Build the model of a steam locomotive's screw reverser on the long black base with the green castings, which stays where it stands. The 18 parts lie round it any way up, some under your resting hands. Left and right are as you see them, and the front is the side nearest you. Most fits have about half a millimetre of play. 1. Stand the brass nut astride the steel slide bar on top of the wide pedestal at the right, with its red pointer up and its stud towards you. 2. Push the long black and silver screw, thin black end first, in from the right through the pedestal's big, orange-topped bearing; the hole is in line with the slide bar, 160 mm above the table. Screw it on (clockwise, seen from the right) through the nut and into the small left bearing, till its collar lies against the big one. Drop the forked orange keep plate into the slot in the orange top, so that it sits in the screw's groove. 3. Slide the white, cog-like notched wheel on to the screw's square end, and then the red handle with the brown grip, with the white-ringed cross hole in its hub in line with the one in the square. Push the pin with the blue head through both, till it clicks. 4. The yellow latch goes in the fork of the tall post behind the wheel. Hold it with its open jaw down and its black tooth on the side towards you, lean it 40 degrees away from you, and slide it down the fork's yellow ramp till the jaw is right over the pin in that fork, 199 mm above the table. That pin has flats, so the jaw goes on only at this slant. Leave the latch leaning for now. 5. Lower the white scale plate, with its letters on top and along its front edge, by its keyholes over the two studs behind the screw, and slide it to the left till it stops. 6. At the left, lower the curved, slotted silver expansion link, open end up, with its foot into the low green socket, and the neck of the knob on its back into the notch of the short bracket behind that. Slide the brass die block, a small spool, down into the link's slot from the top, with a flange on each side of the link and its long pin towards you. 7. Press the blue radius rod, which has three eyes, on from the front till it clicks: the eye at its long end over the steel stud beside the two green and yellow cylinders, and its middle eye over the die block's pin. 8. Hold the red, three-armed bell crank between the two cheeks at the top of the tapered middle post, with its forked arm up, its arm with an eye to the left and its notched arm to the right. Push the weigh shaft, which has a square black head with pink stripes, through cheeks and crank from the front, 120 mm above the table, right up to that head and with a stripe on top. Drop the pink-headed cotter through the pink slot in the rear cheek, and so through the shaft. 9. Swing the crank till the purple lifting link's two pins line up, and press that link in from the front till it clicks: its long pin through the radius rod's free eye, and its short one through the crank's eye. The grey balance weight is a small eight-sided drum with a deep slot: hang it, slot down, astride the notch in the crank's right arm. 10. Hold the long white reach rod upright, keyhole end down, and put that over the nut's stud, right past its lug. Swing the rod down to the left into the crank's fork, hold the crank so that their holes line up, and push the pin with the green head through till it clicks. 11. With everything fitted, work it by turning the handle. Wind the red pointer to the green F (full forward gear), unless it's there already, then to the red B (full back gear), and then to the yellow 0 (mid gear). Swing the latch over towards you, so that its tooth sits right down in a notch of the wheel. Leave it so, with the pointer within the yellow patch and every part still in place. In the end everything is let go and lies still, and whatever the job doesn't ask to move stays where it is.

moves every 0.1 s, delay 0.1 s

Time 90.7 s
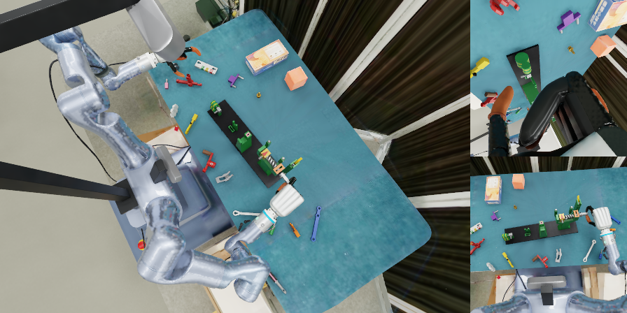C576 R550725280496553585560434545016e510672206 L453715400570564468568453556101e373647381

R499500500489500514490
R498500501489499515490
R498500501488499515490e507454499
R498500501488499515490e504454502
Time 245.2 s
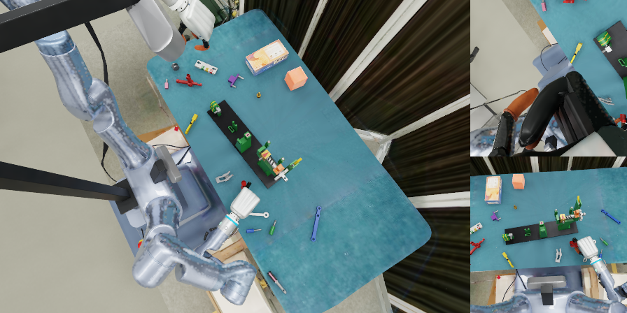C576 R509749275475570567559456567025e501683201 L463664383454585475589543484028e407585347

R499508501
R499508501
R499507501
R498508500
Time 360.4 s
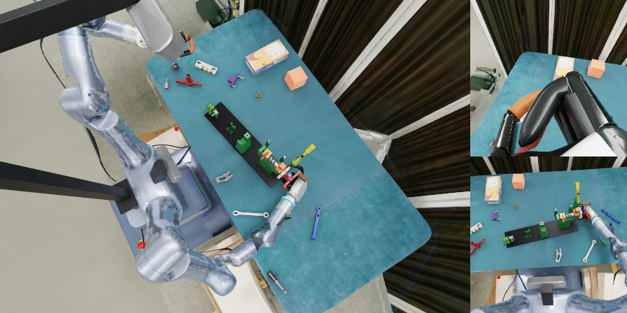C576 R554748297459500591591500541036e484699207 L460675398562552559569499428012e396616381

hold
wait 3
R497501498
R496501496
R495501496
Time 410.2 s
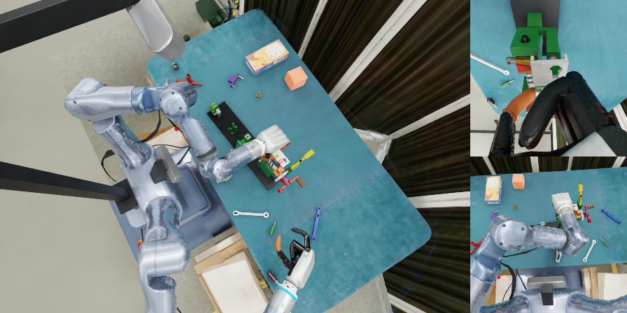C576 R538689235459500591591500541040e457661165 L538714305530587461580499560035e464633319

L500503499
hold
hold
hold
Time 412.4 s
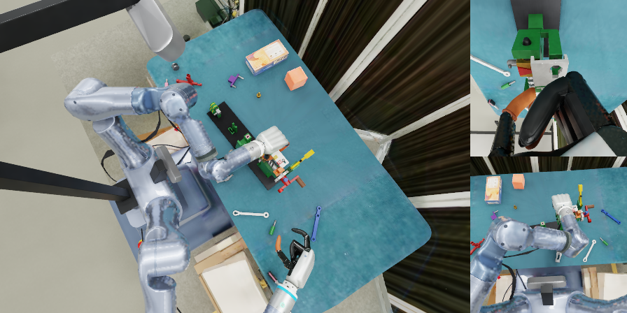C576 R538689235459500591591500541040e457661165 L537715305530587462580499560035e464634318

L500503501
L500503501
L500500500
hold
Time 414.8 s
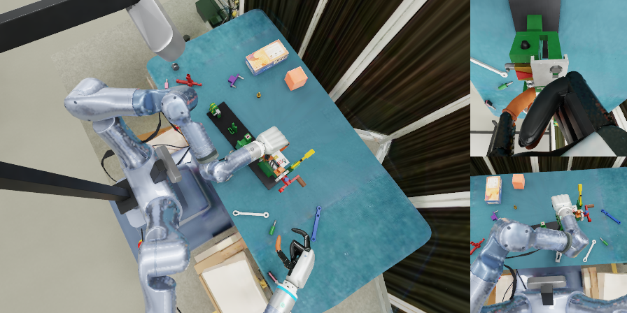C576 R538689235459500591591500541040e457661165 L538717305531587462579498562035e464636317

L500502499
L500502498
L499501498
L499501498
L499500499
L499500499
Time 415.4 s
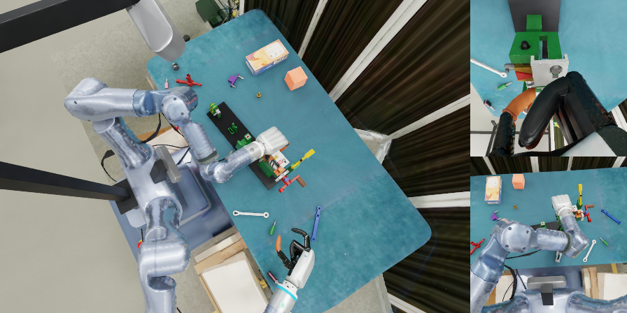C576 R538689235459500591591500541040e457661165 L538717305532587463579498562035e464636317

hold
L500502500
L500502500
L500502500
L500502500
L500502499
L500500500
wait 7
L500500500500500500514
hold
hold
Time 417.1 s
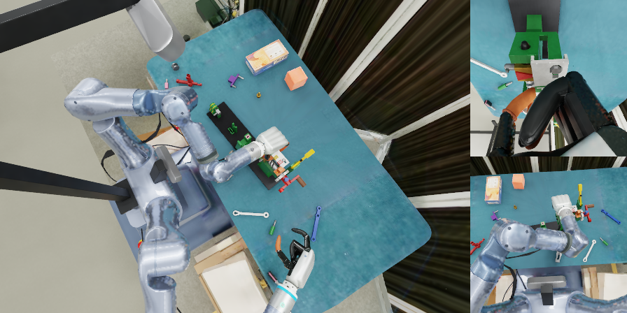C576 R538689235459500591591500541040e457661165 L538717305532587462579498561036e464636317

L500500500500500500494
L500500501500500500493
hold
hold
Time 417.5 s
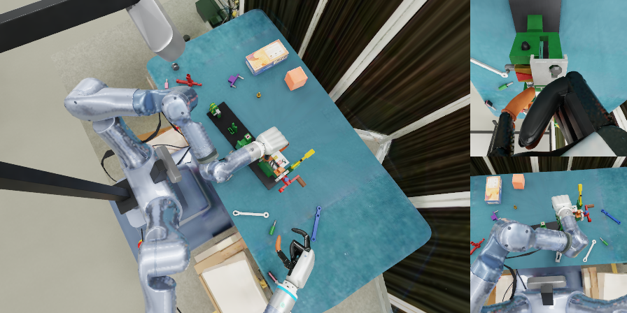C576 R538689235459500591591500541040e457661165 L537717305531587462579499561037e464636317

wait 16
L499500501
L498500502
L498500503
L499500502
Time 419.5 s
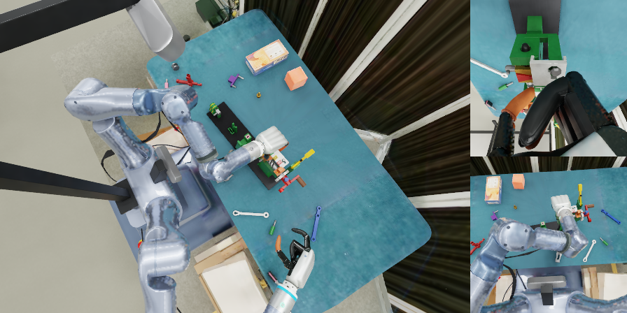C576 R538689235459500591591500541040e457661165 L537717306531587462579498561036e464636318

L499500502
L498500502
L498500503
L498500502
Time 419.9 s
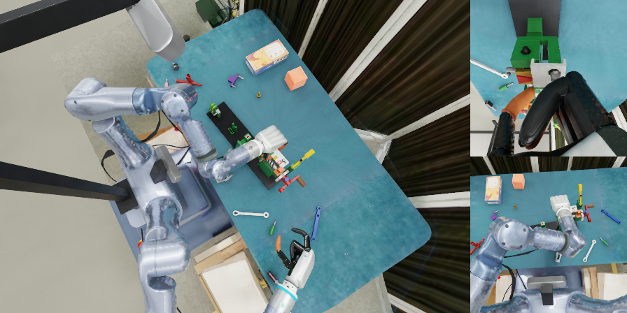C576 R538689235459500591591500541040e457661165 L536717306531587462579498561036e464635319

L499500502
L499500502
L498500502
L499501501
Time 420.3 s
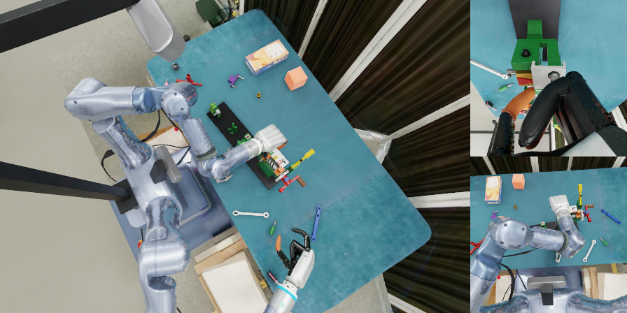C576 R538689235459500591591500541040e457661165 L536717307531587462579498561036e464635320

hold
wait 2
L500501500500500500495
L499501500500500500495
L499501500500500500492
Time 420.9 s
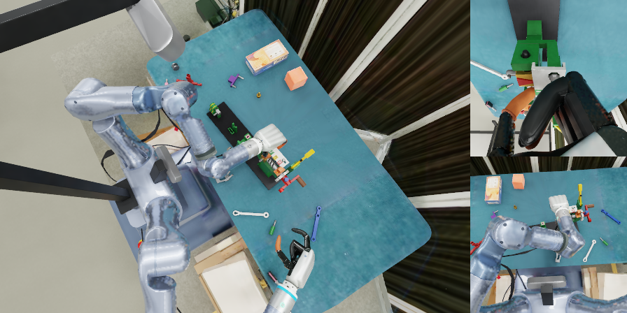C576 R538689235459500591591500541040e457661165 L536717308532587462579498561035e464635320

L499500500500500500495
L499500500500500500495
L500501500500500500506
hold
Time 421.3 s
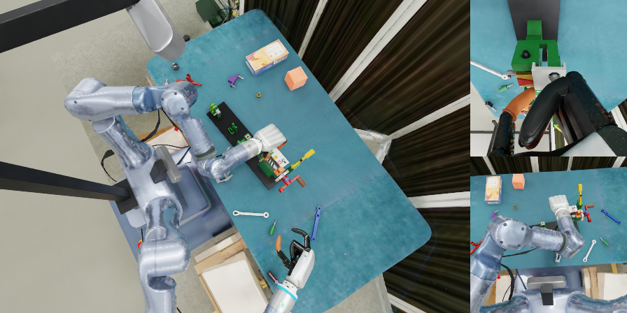C576 R538689235459500591591500541040e457661165 L536717308532587462579498561035e464635320

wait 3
L499501500499500502500
L499501500498500504500
L500500500500500500500
L500500500500500500500
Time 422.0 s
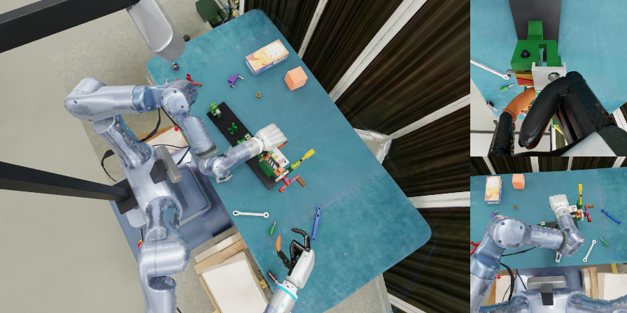C576 R538689235459500591591500541040e457661165 L536717308530587461579500561035e464634321

hold
hold
hold
hold
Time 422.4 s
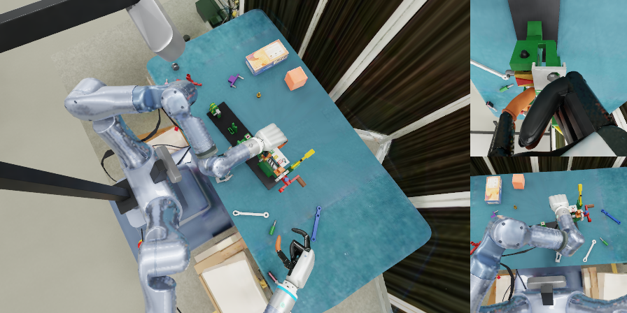C576 R538689235459500591591500541040e457661165 L536717308530587462579500561035e464634320

hold
hold
L499500500500499500490
L498500499
L498500500
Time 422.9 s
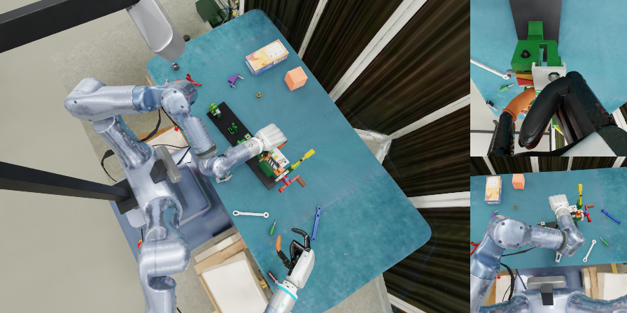C576 R538689235459500591591500541040e457661165 L536717308530587462579500562035e464634320

L499500501
L499500502
L498500502
L498500502
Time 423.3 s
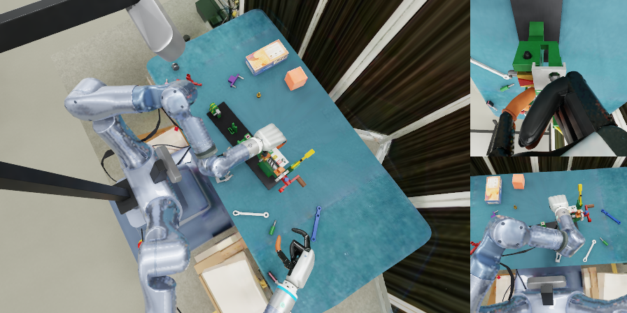C576 R538689235459500591591500541040e457661165 L535717308530587461579500562035e464634321

L498500503
L500500500
hold
hold
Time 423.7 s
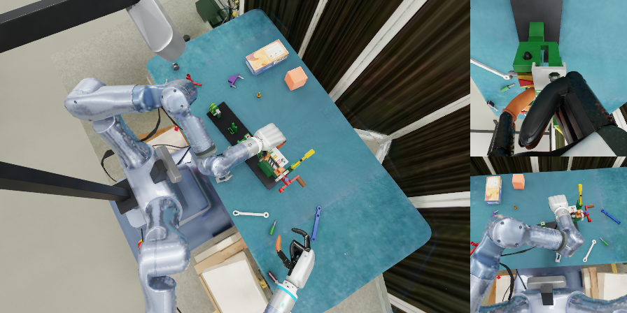C576 R538689235459500591591500541040e457661165 L535717308530587461579500562035e464634321

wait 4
L500500501
hold
hold
hold
L500500502
hold
hold
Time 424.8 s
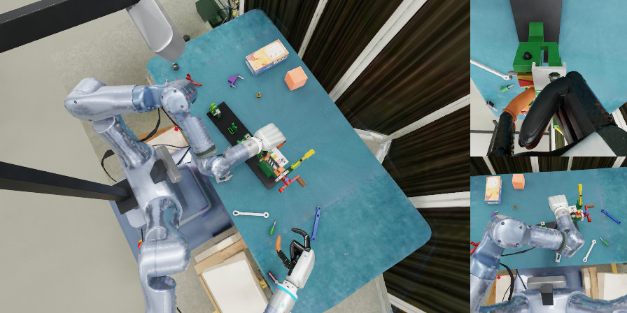C576 R538689235459500591591500541040e457661165 L535717308530587462579500562035e464634321

L499500502
hold
hold
hold
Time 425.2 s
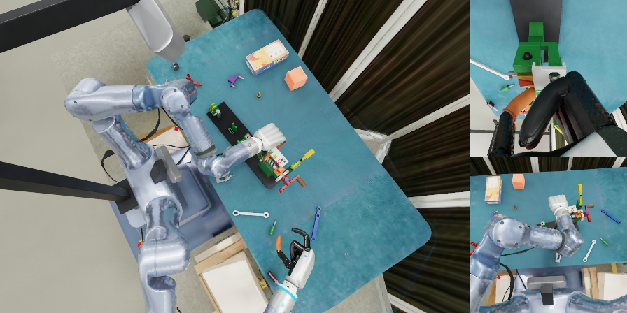C576 R538689235459500591591500541040e457661165 L535717308530587461579500561035e464634321

hold
L500500501
hold
L500500500
L500500500
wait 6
L500500501
L499500501
L499500502
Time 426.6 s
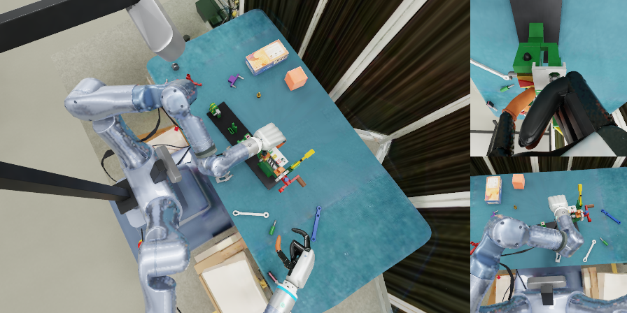C576 R538689235459500591591500541040e457661165 L535717309530587462579500562035e464634321

L499500502
L499500502
L498500502
L498500502
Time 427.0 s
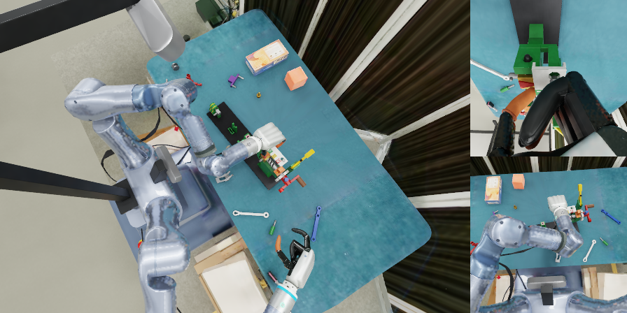C576 R538689235459500591591500541040e457661165 L535717309530587462579500562035e464634321

L499500502
L499500502
L499500502
hold
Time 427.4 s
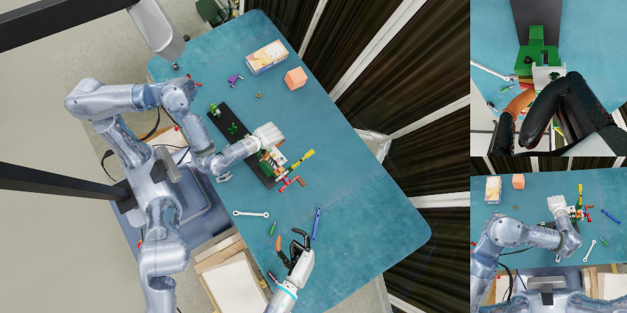C576 R538689235459500591591500541040e457661165 L534717309530587462579500562035e464633322

L500500500
hold
hold
hold
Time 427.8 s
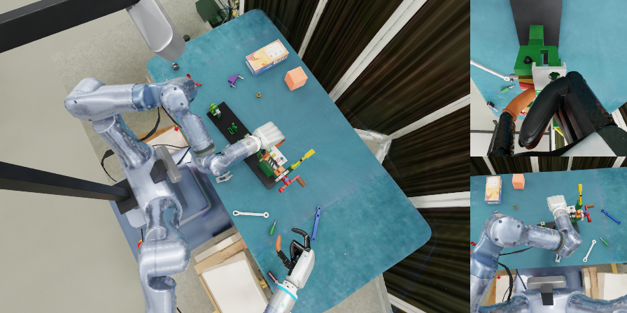C576 R538689235459500591591500541040e457661165 L534717309530587462579500562035e464633322

hold
L500500500500500500515
L500500500500500500515
L500500500500500500507
hold
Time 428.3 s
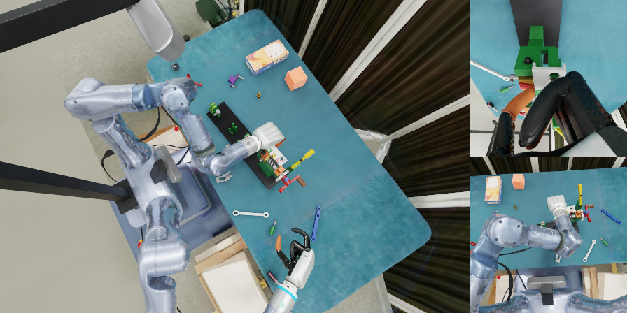C576 R538689235459500591591500541040e457661165 L534717310530587462579500562038e464633322

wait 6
L501488500
L501476501500501500500
L510462504503506497500
L517456507505511496500
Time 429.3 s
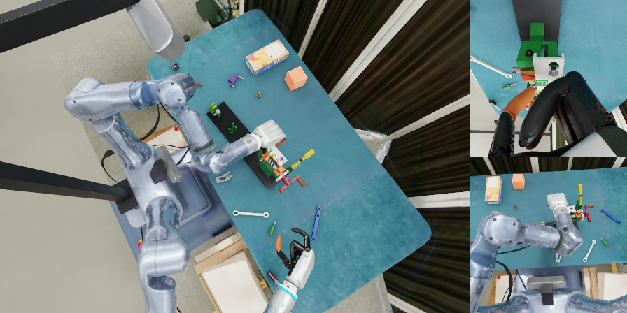C576 R538689235459500591591500541040e457661165 L535711310529588462580499560038e463629324

L520462507507515495500
L519471507508516495500
L514481504508517497500
L512484502508517497500
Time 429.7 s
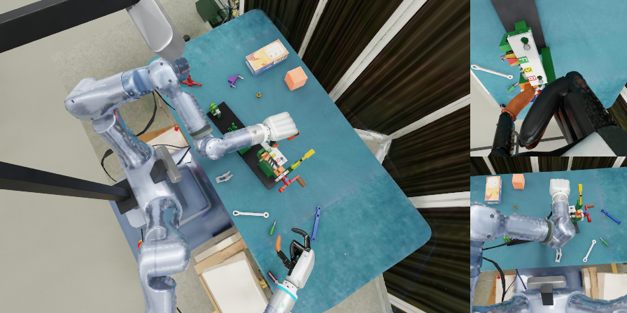C576 R538689235459500591591500541040e457661165 L542698312526590465591489540038e460621331

L506490500508517498500
L503494498508517498500
L499499496508517499500
L497502495508518499500
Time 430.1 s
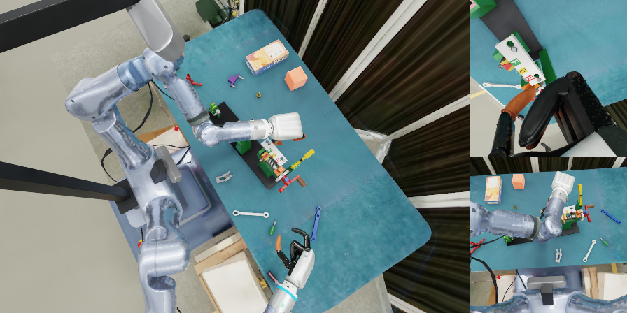C576 R538689235459500591591500541040e457661165 L544695311520593470598483514038e458618337

L493506493507518500500
L490509493507517500500
L486512491507517500500
L483515491508518500500
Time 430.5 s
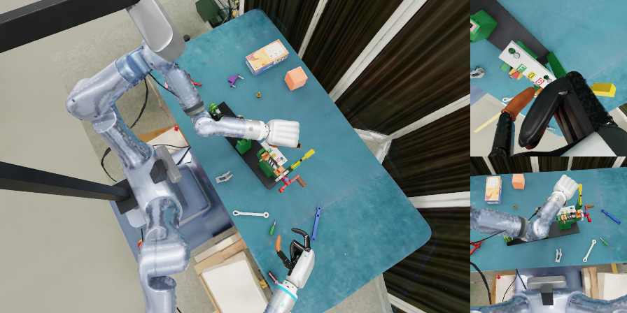C576 R538689235459500591591500541040e457661165 L541698307513596476598483486038e456618344

L480519490507518501500
L478522489507518501500
L476523489507517501500
L474525489506516501500
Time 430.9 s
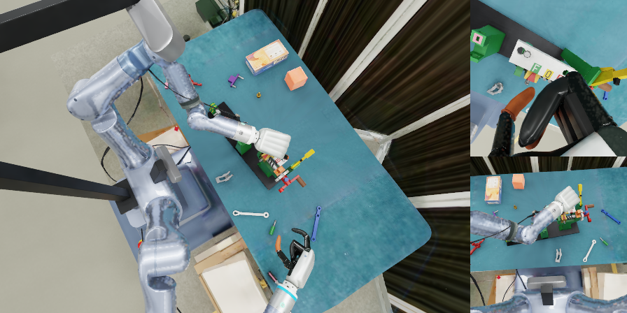C576 R538689235459500591591500541040e457661165 L532706303508598484591486460038e455622350

L481518492504511501500
L481518493503510501500
L478520491504513500500
L477523491504512501500
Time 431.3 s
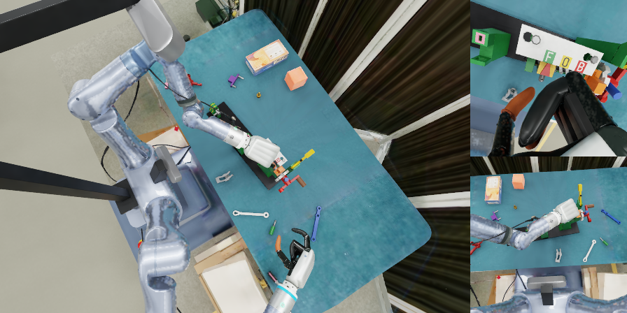C576 R538689235459500591591500541040e457661165 L524714299505599489582490443038e454627355

L477522491504511501500
L475523492504512500500
L473525491503513500500
L473525491503512501500
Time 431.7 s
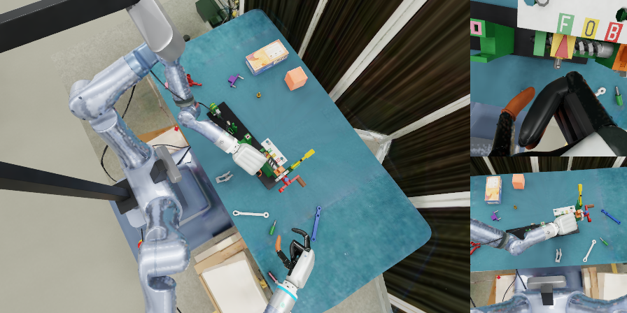C576 R538689235459500591591500541040e457661165 L514723296503600495570494429038e454634359

L473524492503512501500
L474524492503512500500
L483516495502507500500
L483517495502507500500
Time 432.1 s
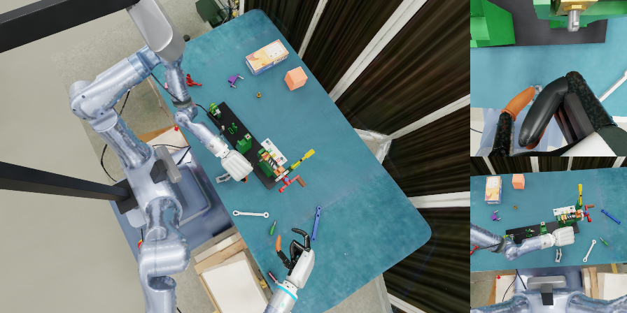C576 R538689235459500591591500541040e457661165 L504733293502600499558498418038e453641362

L479521494503509499500
L473526494503510500500
L483516495501507500500
L487517497501505500500
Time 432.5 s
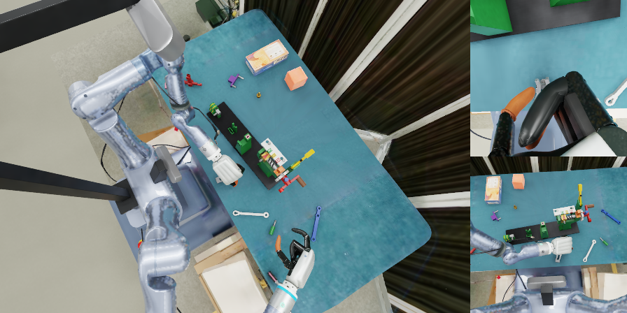C576 R538689235459500591591500541040e457661165 L495741291503600502547500412038e452648363

L489520497501505499500
L487520497501505500500
L490515497501504499500
L492512498501504499500
